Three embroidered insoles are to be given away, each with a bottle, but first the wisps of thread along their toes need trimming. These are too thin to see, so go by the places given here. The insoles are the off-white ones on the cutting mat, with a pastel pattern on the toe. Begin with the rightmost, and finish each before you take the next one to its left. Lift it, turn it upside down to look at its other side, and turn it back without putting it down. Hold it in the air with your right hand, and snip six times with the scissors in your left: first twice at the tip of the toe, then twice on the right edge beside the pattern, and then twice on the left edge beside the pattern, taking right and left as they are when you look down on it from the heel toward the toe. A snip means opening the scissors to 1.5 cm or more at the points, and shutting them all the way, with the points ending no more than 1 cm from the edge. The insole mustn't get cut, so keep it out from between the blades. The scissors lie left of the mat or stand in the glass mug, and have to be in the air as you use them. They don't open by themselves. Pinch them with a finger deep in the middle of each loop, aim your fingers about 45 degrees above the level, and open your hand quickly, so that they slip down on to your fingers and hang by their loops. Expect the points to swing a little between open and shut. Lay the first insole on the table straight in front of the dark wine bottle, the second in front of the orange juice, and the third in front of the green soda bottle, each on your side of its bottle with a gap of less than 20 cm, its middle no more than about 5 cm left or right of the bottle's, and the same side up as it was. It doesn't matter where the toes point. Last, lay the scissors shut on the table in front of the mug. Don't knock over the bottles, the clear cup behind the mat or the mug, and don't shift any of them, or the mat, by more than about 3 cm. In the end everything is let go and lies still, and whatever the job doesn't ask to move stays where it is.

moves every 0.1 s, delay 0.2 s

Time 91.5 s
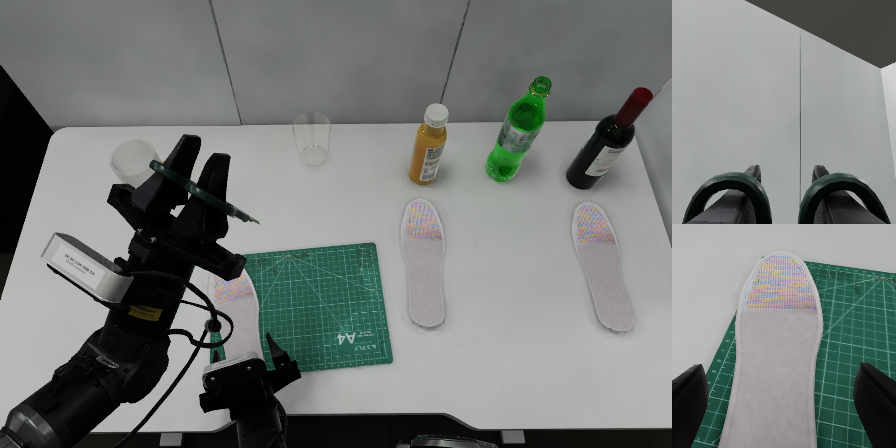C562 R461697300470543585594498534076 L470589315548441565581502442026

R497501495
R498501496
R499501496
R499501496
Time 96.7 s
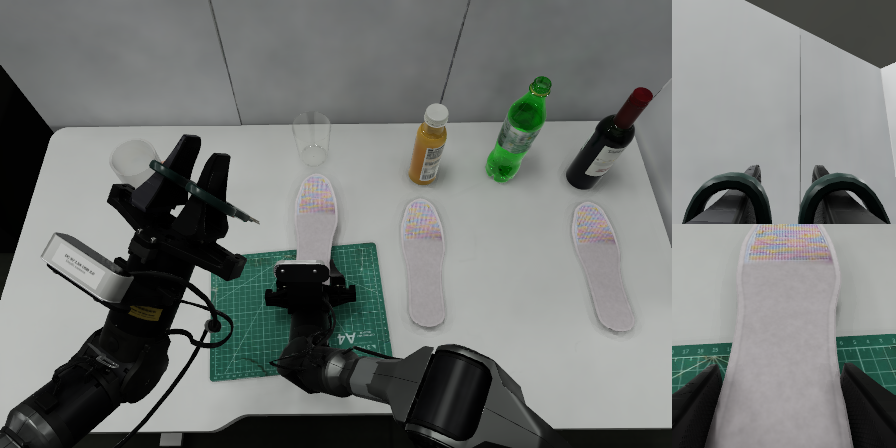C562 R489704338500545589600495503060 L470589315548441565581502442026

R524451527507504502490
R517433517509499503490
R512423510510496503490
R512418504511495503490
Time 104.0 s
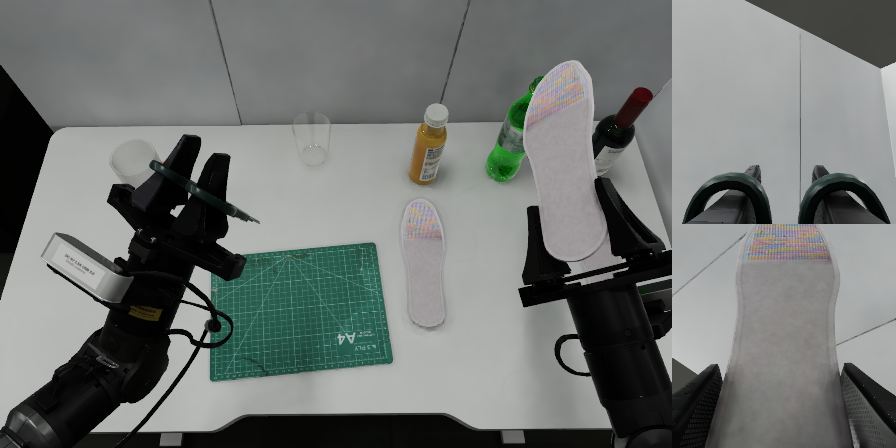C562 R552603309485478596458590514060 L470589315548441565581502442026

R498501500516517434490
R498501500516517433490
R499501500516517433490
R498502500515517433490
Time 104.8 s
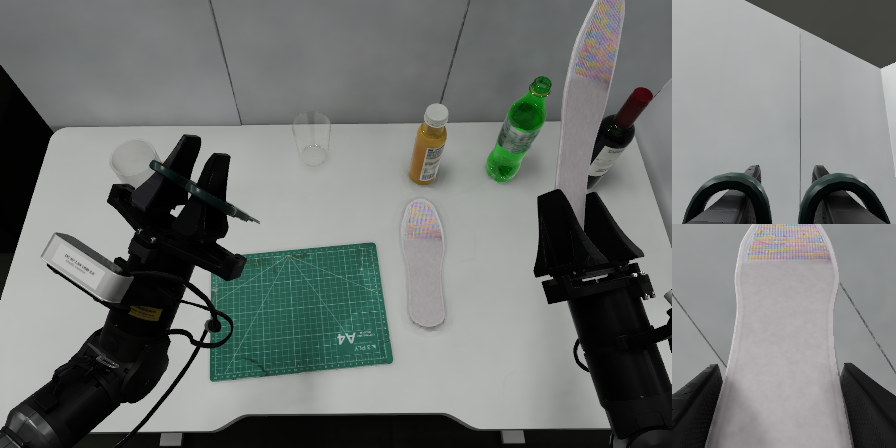C562 R553601308482471594589537529060 L470589315548441565581502442026

R489504503510504474490
R476511505509496488490
R464521508509491489490
R459530507506487490490
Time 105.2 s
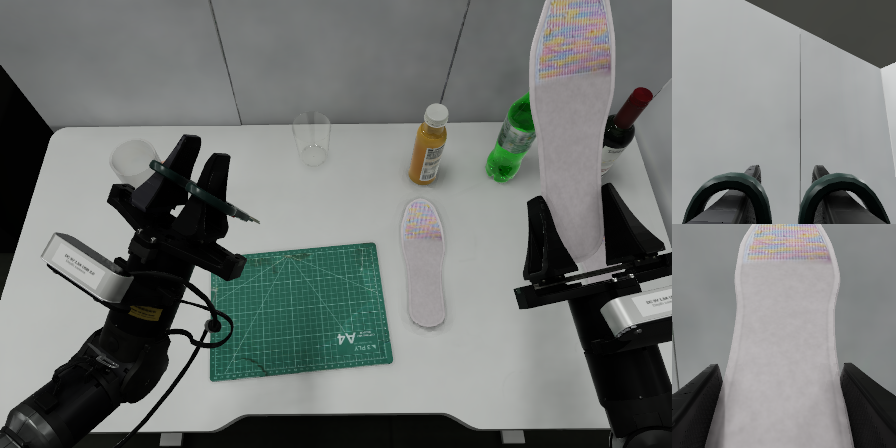C562 R551600308477466591597496523060 L470589315548441565581502442026

R459533505503485490490
R464532503501485492490
R468536501498485492490
R469540499495485492490
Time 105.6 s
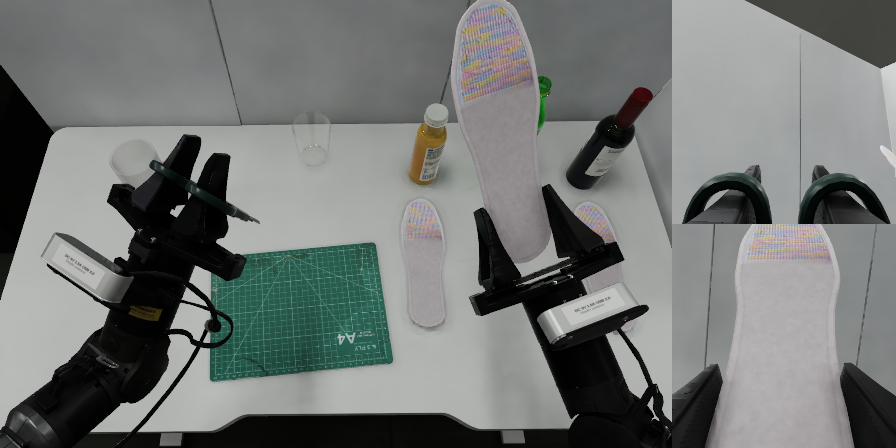C562 R539608311461464585592485536060 L470589315548441565581502442026

R471541498494485492490
R473544497491486493490
R476546495490486493490
R479545495489487493490
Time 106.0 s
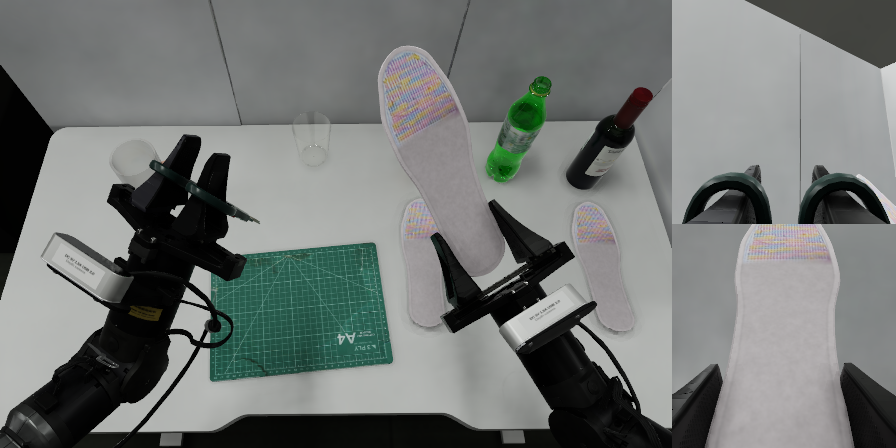C562 R530619311445471578583480551060 L470589315548441565581502442026

R482546493488488493490
R483547491487488494490
R486545492487489494490
R488546490486489494490
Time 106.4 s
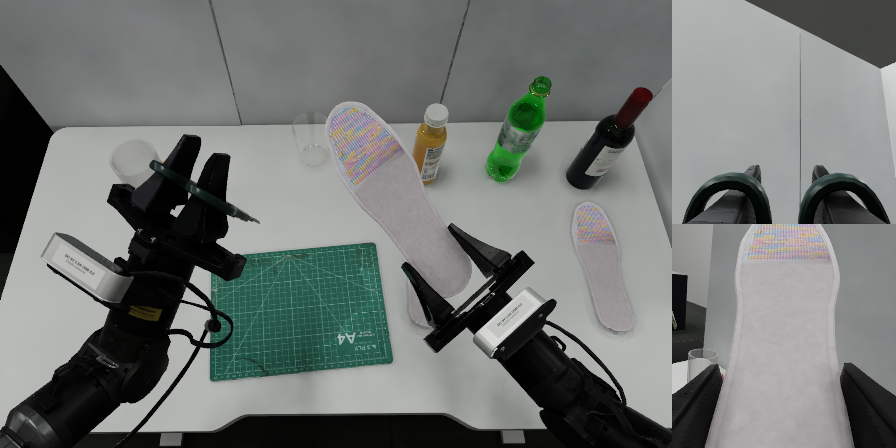C562 R523632309432484572574481565060 L470589315548441565581502442026

R489546488485489494490
R491541488486491495490
R492540485485491495490 L500500500500500500525
R493538485485492495490 L500500500500500500525
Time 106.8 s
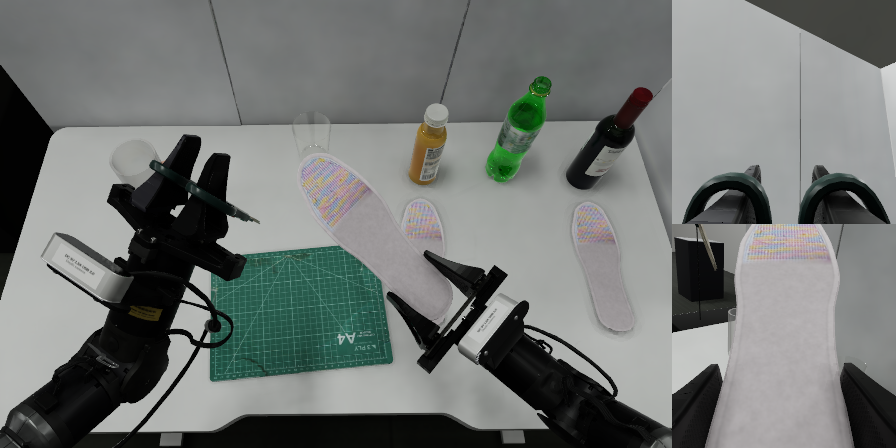C562 R519645306423499564564487576060 L470589315548441565581502442026

R494536486486493495490 L500500500500500500519
R492526485489496496490
R491516486492498497490
R490509488494499498490
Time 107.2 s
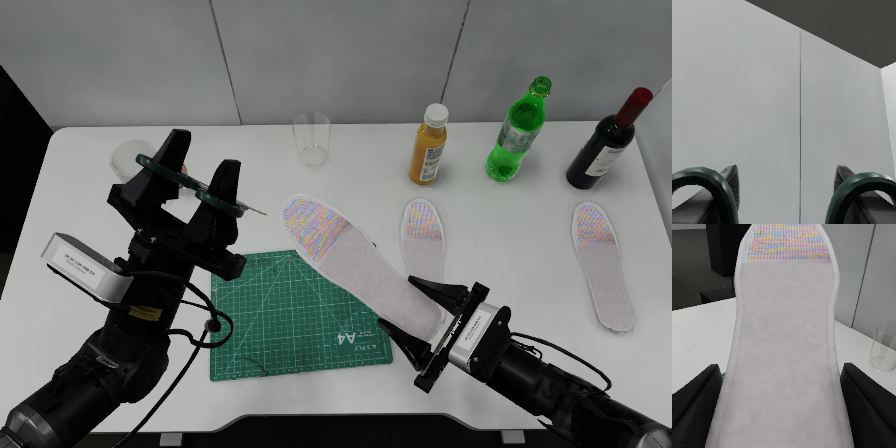C562 R517653302418509557557495582060 L470589315548441565581502442049

R492505490496500498490
R494502492
R494499494
R494497496
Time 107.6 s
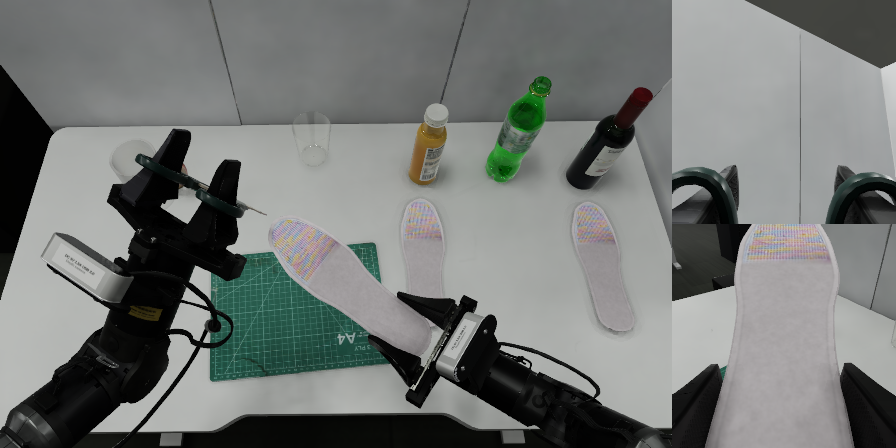C562 R513655298418514555555498583060 L470589315548441565581502442049

R494496496
R495496495
R496498497
R498499499
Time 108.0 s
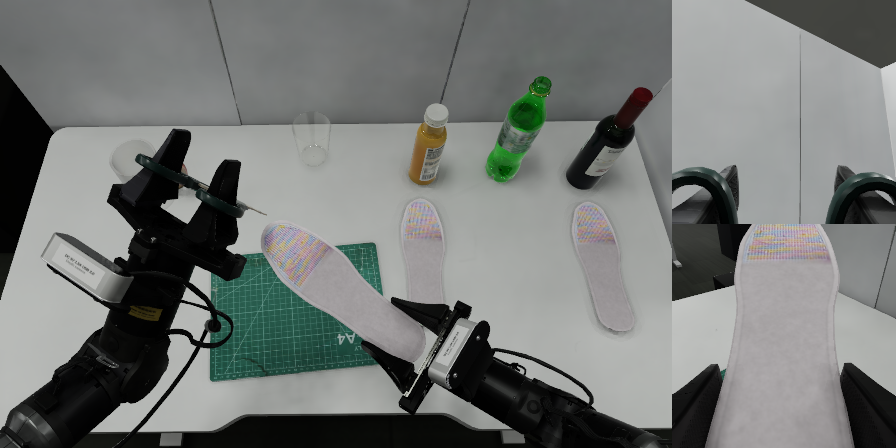C562 R511654296418514555556498583060 L470589315548441565581502442049

hold
hold
hold
R499499499
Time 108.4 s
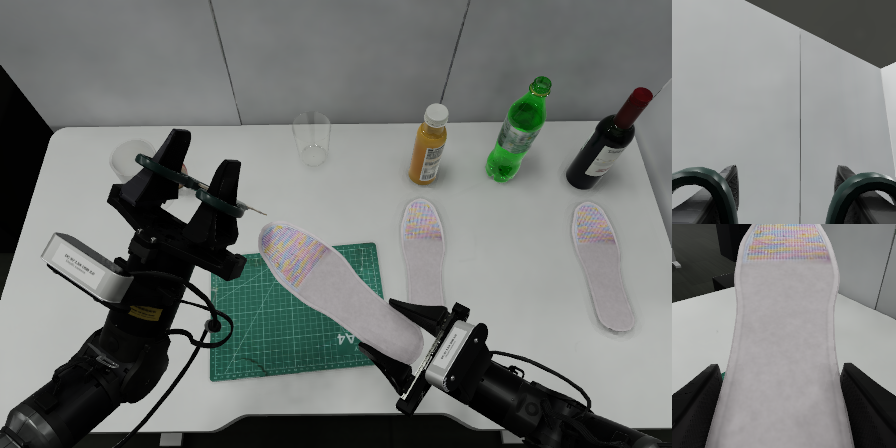C562 R511654296418514556556498583060 L470589315548441565581502442049

R498497498
R498497498
R499498499
hold
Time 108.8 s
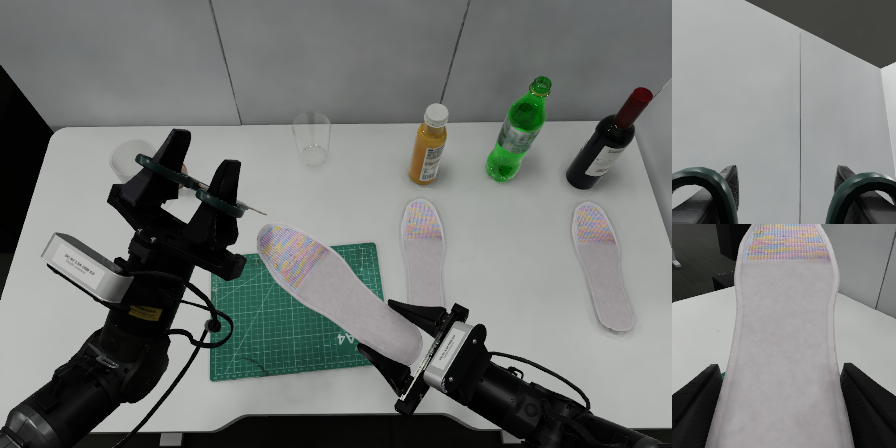C562 R511654295418514556556498583060 L470589315548441565581502442049

hold
hold
L500500500500500500460
L500500500500500500460
